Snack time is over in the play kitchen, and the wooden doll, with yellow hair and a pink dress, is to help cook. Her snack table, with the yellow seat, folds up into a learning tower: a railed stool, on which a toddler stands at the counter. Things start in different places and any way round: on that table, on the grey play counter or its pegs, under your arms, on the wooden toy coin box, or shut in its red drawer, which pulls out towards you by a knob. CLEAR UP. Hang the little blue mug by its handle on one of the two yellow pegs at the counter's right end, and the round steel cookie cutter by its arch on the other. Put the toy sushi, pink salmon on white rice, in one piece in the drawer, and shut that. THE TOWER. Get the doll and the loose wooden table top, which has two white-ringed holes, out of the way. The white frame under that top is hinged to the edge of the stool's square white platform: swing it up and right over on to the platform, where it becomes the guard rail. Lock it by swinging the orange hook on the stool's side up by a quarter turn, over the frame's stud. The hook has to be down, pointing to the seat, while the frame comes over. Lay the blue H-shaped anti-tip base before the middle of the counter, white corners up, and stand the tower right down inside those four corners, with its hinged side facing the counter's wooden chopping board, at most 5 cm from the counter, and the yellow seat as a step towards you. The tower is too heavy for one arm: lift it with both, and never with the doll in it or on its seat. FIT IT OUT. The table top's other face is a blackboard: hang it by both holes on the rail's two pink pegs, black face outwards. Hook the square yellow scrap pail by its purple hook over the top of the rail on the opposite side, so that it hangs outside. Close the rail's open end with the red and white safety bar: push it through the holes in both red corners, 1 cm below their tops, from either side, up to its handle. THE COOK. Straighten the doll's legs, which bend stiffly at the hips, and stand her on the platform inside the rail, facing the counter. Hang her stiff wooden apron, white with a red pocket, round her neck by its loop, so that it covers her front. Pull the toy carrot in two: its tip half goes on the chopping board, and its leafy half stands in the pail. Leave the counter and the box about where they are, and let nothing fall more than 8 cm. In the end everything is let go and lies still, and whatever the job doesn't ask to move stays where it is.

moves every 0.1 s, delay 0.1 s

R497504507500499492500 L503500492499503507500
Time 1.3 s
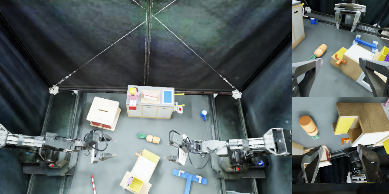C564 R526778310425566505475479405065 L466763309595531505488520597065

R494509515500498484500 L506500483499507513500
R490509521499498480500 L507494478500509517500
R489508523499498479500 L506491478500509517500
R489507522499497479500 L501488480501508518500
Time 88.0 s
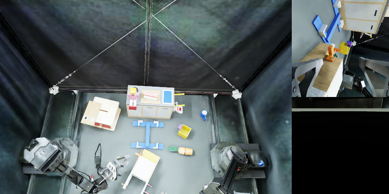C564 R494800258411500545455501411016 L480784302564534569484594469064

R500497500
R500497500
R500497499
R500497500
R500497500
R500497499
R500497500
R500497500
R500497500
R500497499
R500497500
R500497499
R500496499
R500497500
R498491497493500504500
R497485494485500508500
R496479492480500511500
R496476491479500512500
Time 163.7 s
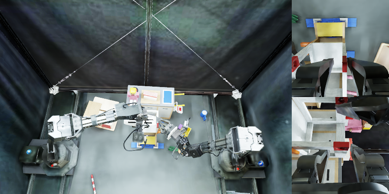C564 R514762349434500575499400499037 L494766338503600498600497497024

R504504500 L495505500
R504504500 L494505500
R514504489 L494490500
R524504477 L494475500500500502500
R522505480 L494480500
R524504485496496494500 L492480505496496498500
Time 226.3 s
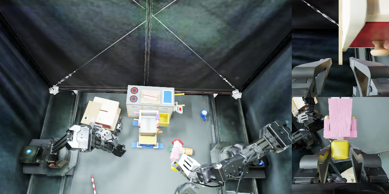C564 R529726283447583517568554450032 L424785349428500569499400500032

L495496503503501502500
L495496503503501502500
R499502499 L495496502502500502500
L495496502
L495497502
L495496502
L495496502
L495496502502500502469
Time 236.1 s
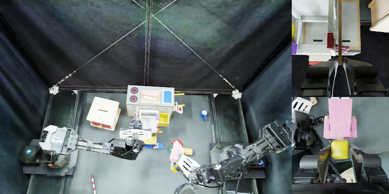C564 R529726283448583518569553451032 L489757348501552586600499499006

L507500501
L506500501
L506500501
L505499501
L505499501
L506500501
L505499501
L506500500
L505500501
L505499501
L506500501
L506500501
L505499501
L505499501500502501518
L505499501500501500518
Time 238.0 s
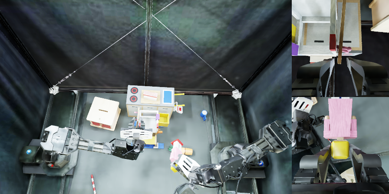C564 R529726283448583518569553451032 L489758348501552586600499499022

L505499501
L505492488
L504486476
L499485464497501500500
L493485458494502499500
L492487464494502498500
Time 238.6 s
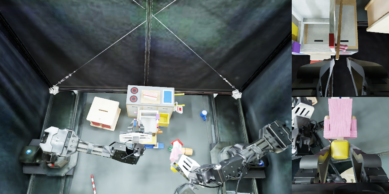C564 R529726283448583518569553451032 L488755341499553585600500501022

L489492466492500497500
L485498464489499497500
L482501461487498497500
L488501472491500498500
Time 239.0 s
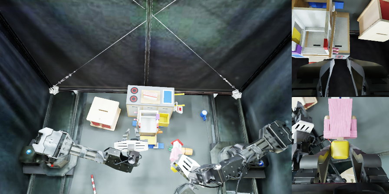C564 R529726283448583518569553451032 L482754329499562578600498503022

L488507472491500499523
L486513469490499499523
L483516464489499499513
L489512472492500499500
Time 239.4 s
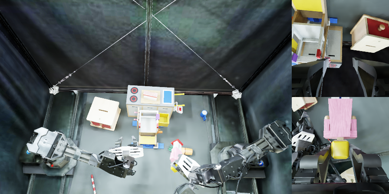C564 R529726283448583518569553451032 L478756321498570572600496507042

L489512473491500499500
L486515471490499498500
L484518465488499498500
L490512473492501499500
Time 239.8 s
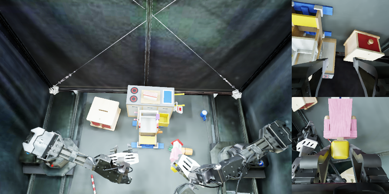C564 R529726283448583517569553451032 L471761311496578562599496512044

L489513472491501499500
L486516469490500498500
L483519463488499498500
L489514473492500499500
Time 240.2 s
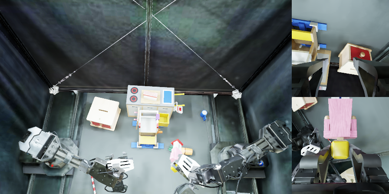C564 R529726283448583517569553451032 L466766301496585553599495515044

L489514473491500499500
L486516470490499498500
L483519463488500498500
L488513472491501499500
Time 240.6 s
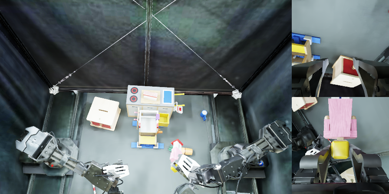C564 R529726283448583517569553451032 L460772292496590543598495519044

L488514472491501499500
L486516469490499498500
L483519463488499498500
L488513471491500499500
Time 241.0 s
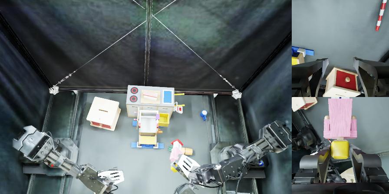C564 R529726283448583517569553451032 L456776285497594535598495521044

L487514473491500499500
L485516469489499499500
L482519463488499498500
L487514472491500499500
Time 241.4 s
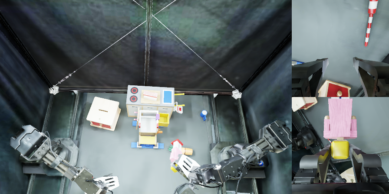C564 R529726283448583517569553451032 L451781276498597524597496525044

L487514472491500499500
L485516468490499499500
L482518462488499498500
L486514471491501498500
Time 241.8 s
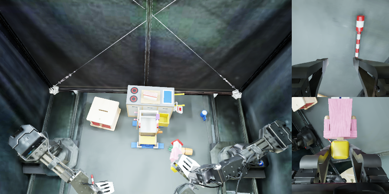C564 R529726283448583517569553451032 L445786265499599512596498528044

L488516474491500499500
L488518474491499499500
L487520473491499499500
L489517476493500499500
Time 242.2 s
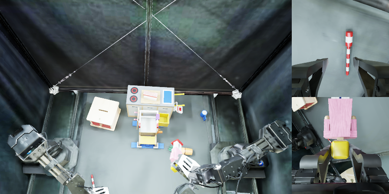C564 R529726283448583517569553451032 L440791257501600501595499531044

L493518484496501500500
L496519490
L498518493
L498517494
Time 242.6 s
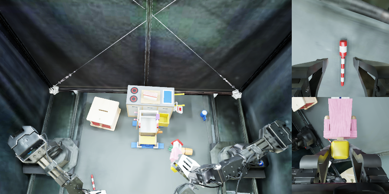C564 R529726283448583517569553451032 L438796253502600496595499531044

L498515495
L498514494
L498514495
L498514495
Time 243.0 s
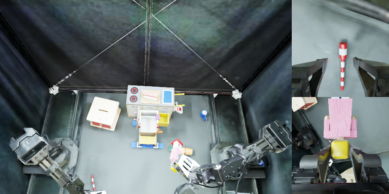C564 R529726283448583517569553451032 L438799252502600496595499531044

L498512495
L498509495
L498506496
L498506496
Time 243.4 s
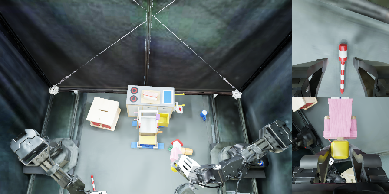C564 R529726283448583517569553451032 L438801252502600496595499531044

L498506497
L498506496
L498506496
L498505496
L498505496
L498505496
L498505496
L498505496
L498505496
L498505496
L498505496
L499504497
L500502497
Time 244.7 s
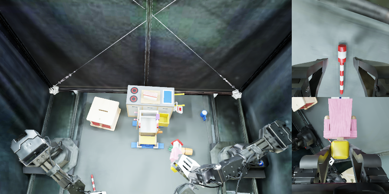C564 R529726283448583517569553451032 L438802252501600496595500531044

L500501498
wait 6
L501506499
L502511499
L501513499
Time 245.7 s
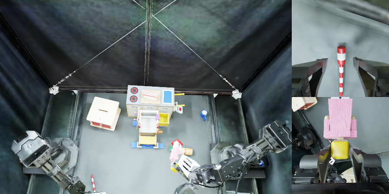C564 R529726283448583517569553451032 L437803251501600496595500531044

L499510501
L498509502500499500500
L498509502
L497510503
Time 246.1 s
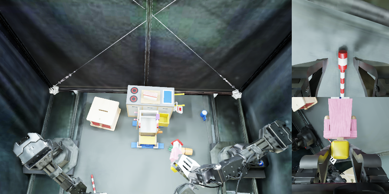C564 R529726283448583517569553451032 L439807250502600495595499531044

L497511503
L498511503
L497509502
L497505503
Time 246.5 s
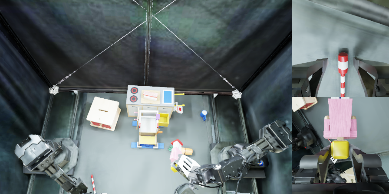C564 R529726283448583517569553451032 L439810250503600495595499531044

L497503503
L497503504
L497503504
L497502503
L497502504
L497502504
L497502504
L497502503
L497502503
L498502503
L498501502
L498501502
L498501502
L498501502
L498501502
L498501502
L498501502
L498501502
L498501502
L498501502
L498501502
hold
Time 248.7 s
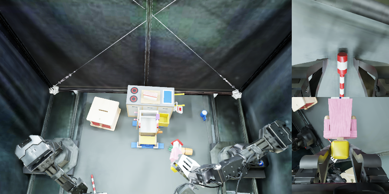C564 R529726283448583517569553451032 L438811250502600496595499531044

hold
hold
L499501501500500501460
L500500501500500500460
L500500501500500500470
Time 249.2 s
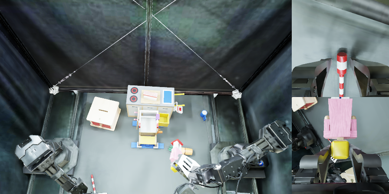C564 R529726283448583517569553451032 L438811250502600495595500531024

L500500501500500500484
L500500500500501500484
L500500501500500500484
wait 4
L501487501
L501475501
L502466508501505501490
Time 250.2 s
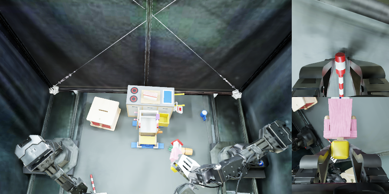C564 R529726283448583517569553451032 L437809251501600496595500531018

L505464513502509502490
L508469523503514504490
L510475529504516505490
L510478532505517506490
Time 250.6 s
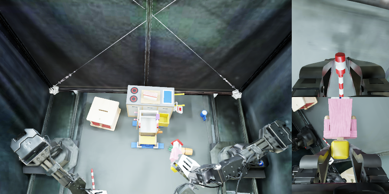C564 R529726283448583517569553451032 L436800257495600501598505517018

L509480533505518506490
L509480533505518506490
L509480534505518506490
L509480534506518506490
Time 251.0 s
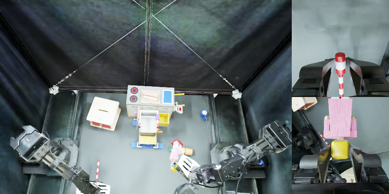C564 R529726283448583517569553451032 L437795269487599510599514494018

L509480534506518506490
L509480534506518506490
L508480535506518505490
L508480535506518505490
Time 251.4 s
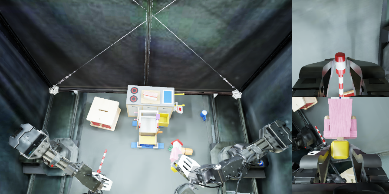C564 R529726283448583517569553451032 L439790280482596520594523475018

L508480535506518506490
L508481536506518506490
L508481536506518506490
L508480536507518506490
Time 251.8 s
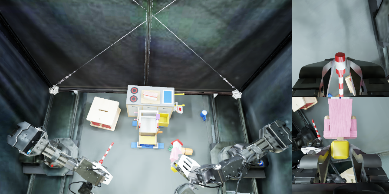C564 R529726283448583517569553451032 L440784294479592533581535453018

L507480537507518506490
L506481537507518507490
L506481538507518507490
L505483538507518507490
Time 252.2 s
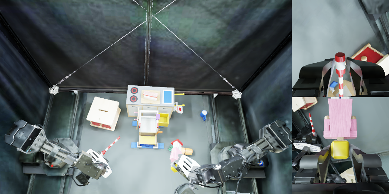C564 R529726283448583517569553451032 L442779304481588543566544439018

L504483539508518507490
L503483539508518507490
L502483539508518507490
L502483539508518507490
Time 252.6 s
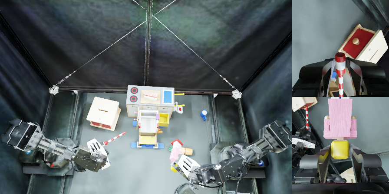C564 R529726283448583517569553451032 L444773318486583555543555428018

L503483538508518508490
L503483539508518508490
L503483539508519508490
L502489527506512505490
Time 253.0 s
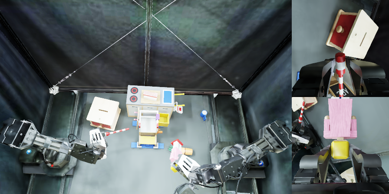C564 R529726283448583517569553451032 L446768330494577563519563425018

L504490524505510504490
L506491522505511505490
L505490524506510505490
L503492518505506503490
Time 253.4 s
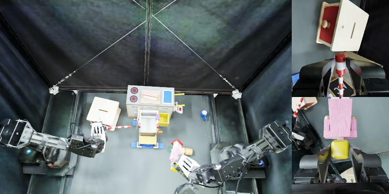C564 R529726283448583517569553451032 L448765338500574568505568426018

L506495511503503502490
L509496507502502502490
L511497506
L512496506
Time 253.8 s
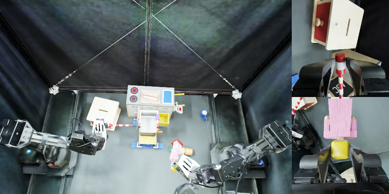C564 R529726283448583517569553451032 L449764341501572569501569428018

L512496505
L511496505
L511496505
L509496505
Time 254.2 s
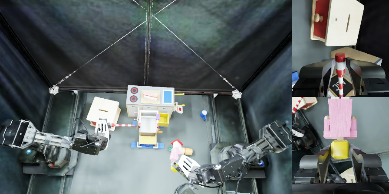C564 R529726283448583517569553451032 L452764341501572569500569428018

L506495505
L504496505
L503496505
L502496505
